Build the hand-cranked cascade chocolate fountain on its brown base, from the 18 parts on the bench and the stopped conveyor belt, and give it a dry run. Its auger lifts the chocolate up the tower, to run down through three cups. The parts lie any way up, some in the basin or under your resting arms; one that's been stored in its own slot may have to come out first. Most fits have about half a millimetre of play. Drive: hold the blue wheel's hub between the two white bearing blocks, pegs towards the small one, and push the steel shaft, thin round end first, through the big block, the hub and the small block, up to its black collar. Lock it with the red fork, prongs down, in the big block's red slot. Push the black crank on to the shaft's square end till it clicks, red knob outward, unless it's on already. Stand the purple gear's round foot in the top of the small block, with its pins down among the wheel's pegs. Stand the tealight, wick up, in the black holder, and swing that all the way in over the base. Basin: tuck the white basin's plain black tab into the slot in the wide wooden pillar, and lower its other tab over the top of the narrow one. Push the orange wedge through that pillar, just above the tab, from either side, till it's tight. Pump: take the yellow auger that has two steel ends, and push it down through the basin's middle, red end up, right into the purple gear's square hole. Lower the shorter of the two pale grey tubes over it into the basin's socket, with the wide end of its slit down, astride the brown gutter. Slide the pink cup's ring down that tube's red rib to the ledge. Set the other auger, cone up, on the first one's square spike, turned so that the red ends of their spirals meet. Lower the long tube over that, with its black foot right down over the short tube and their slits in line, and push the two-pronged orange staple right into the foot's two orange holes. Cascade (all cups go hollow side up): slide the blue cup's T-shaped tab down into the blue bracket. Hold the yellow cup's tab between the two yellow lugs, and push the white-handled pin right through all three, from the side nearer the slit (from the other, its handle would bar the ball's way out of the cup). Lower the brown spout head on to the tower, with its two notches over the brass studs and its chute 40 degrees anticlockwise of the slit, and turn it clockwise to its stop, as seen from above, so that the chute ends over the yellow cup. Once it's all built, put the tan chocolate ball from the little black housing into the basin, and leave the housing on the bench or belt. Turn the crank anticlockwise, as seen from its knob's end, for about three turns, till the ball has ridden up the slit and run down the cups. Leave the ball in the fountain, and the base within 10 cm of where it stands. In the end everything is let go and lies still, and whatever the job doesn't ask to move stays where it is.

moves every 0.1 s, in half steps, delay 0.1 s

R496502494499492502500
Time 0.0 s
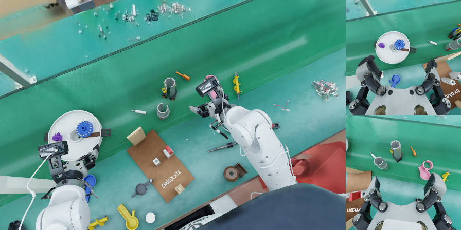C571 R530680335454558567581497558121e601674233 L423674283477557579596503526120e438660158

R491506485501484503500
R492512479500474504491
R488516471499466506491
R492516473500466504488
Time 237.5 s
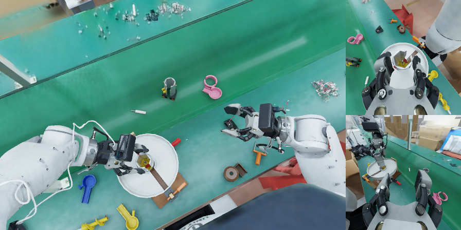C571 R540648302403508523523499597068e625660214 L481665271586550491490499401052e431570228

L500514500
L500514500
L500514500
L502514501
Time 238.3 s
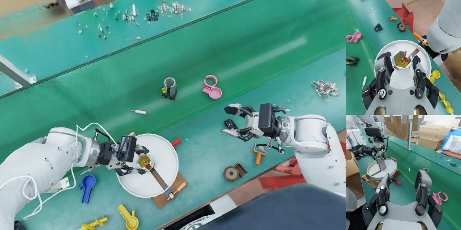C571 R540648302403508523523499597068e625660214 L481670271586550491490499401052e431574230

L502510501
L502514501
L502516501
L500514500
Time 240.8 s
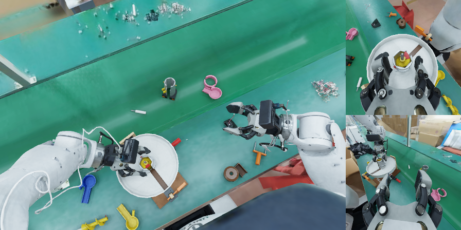C571 R543650304404516524524501597068e630656217 L481679271586550490489499401064e430581232

R552530535485506463507e582410548 L450462500503492497500
R549536534483504463507 L456454492507484494500
R543542538483506464507 L479452478511476489500e446462427
R538544544484508465500 L500454470514470488500e441462414
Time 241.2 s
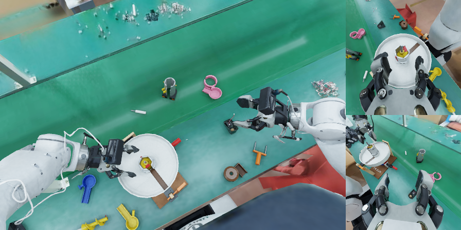C571 R553657311412541524529506595075e644641227 L473672270588548499497503400066e425576226

R528548547486510466500 L513452464515468485500
R521550548485510468500 L514454467514470487500
R510534528492506479500e514456549 L508472475508480491500
R505534530493506482500e509454550 L506474476508482491500
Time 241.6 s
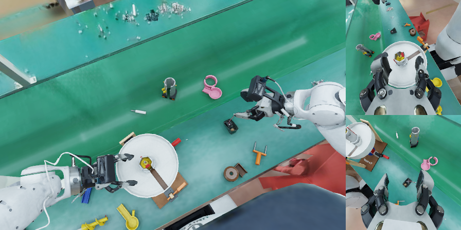C571 R559667321427563525539508592077e648631241 L474663264589539523520514403066e415569208

R508550538489510476500 L501470477510478491500
R507548535490510478500 L501472477508480491500
R500544537493508480500 L496472479508480491500
R495552542492510479500 L490472478508476491500
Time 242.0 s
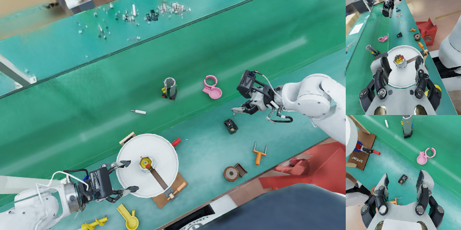C571 R560675328438574526546508588077e648622252 L474658260587532537532519407066e412568198

R495554542492510479500 L487472479507476490500
R496556540492512477500 L480472481507478490500
R495560542492512477500 L470472483506478492500e488504425
R494564539492510477500 L467472481506478492500e493504425
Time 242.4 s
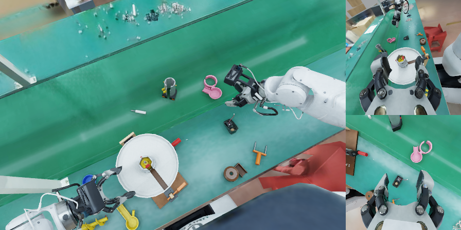C571 R559685338451583527556506583077e643606269 L471653257582524553548521415066e409567186

R499546523494506484500e453470554 L479482489505486493500
R497544523494506484500e451490549 L467484490503486493500
R493552536494512482500 L447480491503482493500
R486560542493512480500 L435478490503476493500
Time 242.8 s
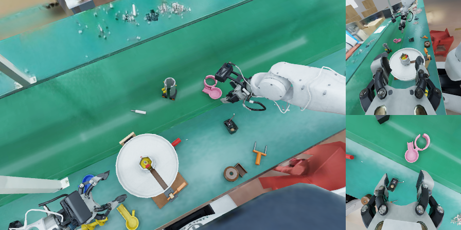C571 R558696346466590527563501578077e629597284 L463648254575518564561521423066e409567175

R492542525495506487500 L456486492502484494500
R492542525495506487500 L452496495499488491500
R492554534494510484500 L436500497498486488500
R487562540494510482500 L423504498498482488500
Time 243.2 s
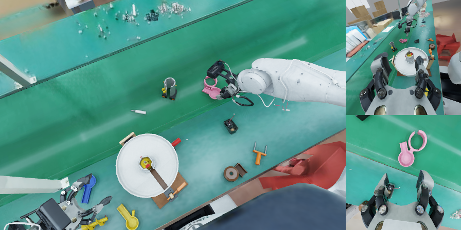C571 R557705353478594525568497573077e616597293 L452646253568513572570517431066e409567170

R493542521496506490500 L451504497499488493500
R494532508498502495500 L459516500497494492500
R495530507 L455522503494496489500
R493530506498502499500e486528507 L453526504494496489500
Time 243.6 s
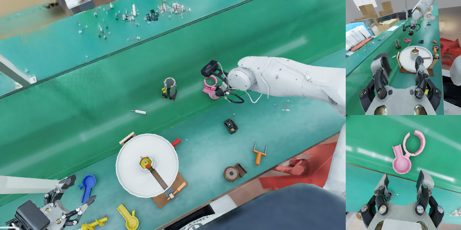C571 R556712356484596524570494571077e607600298 L443647253564511576575512435066e408569169

R494524504e490524504 L462522503495496491500
R495518502 L473516502498496495500
R496510498 L480512502498498495500
R496504498 L484512502498500495500
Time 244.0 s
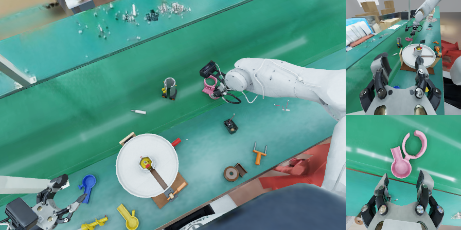C571 R556716357484596524571494571077e605603298 L436651254563510577577506436066e406575168

R496500498 L485512500498500495500
R496500498 L487510499
R496500498 L488510502497500497500
R496500498 L488508502
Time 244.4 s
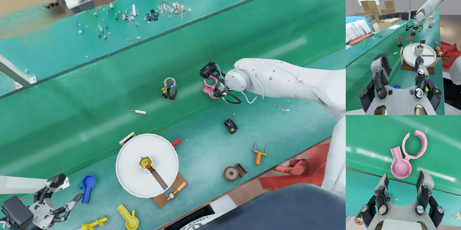C571 R556716358484596524571494571077e605603299 L433653254563509577577504436066e405578168

R496500498 L489508500498498495500
L492506499
L496504498
hold
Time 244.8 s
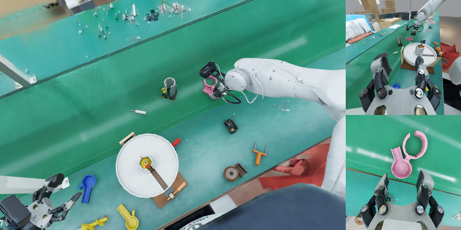C571 R555716357484596524571494571077e605604299 L431654255563509577578501437066e404579168

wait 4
R496516500
R492528499
R493530497
R498518499
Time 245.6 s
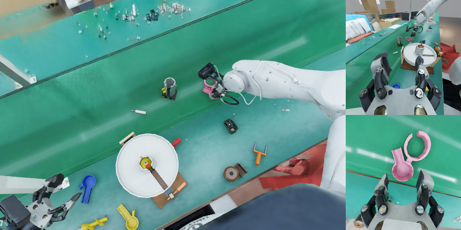C571 R554720357484596523571495571077e603606299 L431654254563508577578501437066e404579168

R499514502
R498514504
R499514502
R499514502
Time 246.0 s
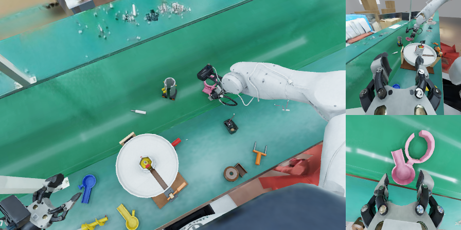C571 R554723358484596523571495571077e601608300 L431654254563508577578501437066e404579168

R499514502
R499516502
R499510502
R500504500499500497460
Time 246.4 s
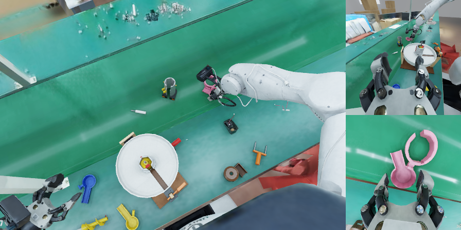C571 R554726358484596523571495571077e600609300 L431654254563508577578501437066e404579168

R499500502498500499460
R499500502500500500460
R502500501500502500460
R503500499500500500460
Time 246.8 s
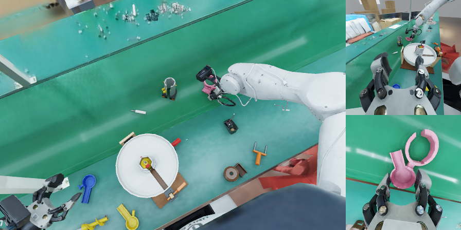C571 R553725358484596523571495570067e599609300 L431654254563508577578501437066e404579168

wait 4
R502476501
R502452501
R489432495503488499490
R479424487503474499490
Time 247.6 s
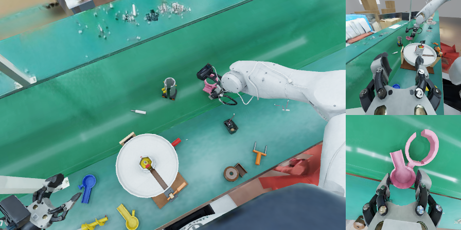C571 R553718357484596522568494573067e602605299 L431654254563508577578501437066e404579168

R472440479502466501490
R474456480502464501490e518480493
R476468475503462499490e516488494
R471466477502464501490
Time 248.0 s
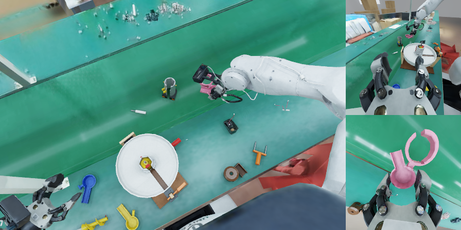C571 R548709352480596518546493588067e605599298 L431654254563508577578501437066e404579168

R469466476502464501490
R473468478503462499490
R473470476503462499490
R471468477503462499490
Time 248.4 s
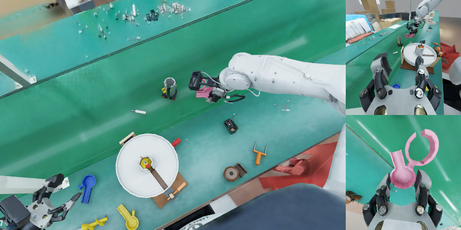C571 R543704347476596513524493597067e606596298 L431654254563508577578501437066e404579168

R471468477503462499490
R471468477503462499490e501494498
R472468475501462498490e503496499
R469468476502464501490
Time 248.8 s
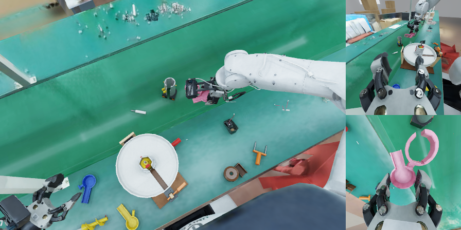C571 R537698342474596507495491600067e605593297 L431654254563508577578501437066e404579168

R472470475502462501490
R469468476502462501490
R466466477502462501490
R467466475502462501490
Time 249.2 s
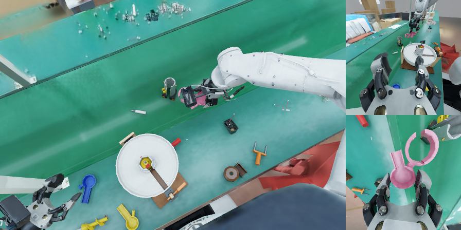C571 R532692336474596500468491594067e604591297 L431654254563508577578501437066e404579168

R467466475503462499490
R466468473503462499490
R464468472502462501490
R464468472500462500490
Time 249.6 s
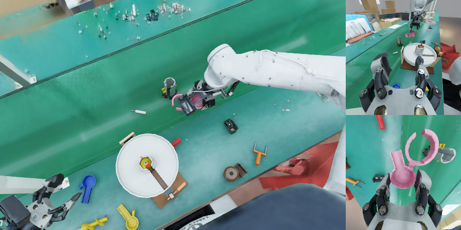C571 R526686330475597493443491582067e601589298 L431654254563508577578501437066e404579168

R462468471500462500490
R462468471502462501490
R463470469502462501490
R461470468502462501490e435432490
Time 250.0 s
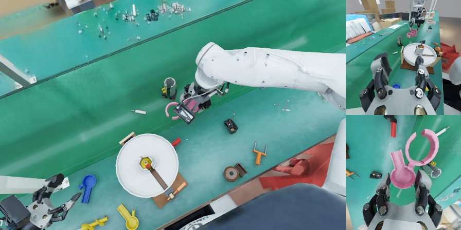C571 R518680322478596485421491560067e595585298 L431654254563508577578501437066e404579168

R467468471503462497490
R468468473503464497490
R463470469501462498490e438456482
R461470468501462498490e438460482
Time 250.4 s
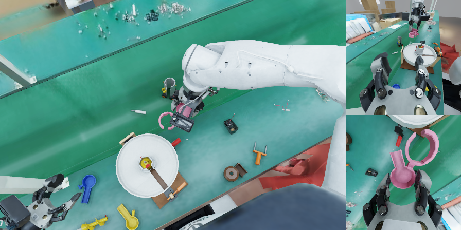C571 R510674314483597480407491536067e583575296 L431654254563508577578501437066e404579168

R459470468503462497490
R457470464501462498490
R451470457498462499490
R448472458500462500490e430470470
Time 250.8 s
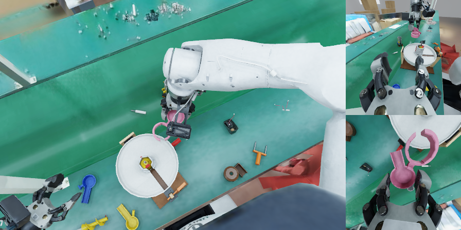C571 R503669308490597477401493512067e574571293 L431654254563508577578501437066e404579168

R446474453500462500490e421464460
R452472460502462496490
R470482479501478498490
R466482477501478498490
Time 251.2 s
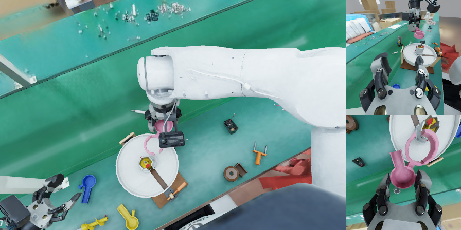C571 R493663298498596474401494485067e559566286 L431654254563508577578501437066e404579168

R461478468501472498490e440480457
R464482472500478500490e445478455
R477488484503482499490
R476490485503482499490
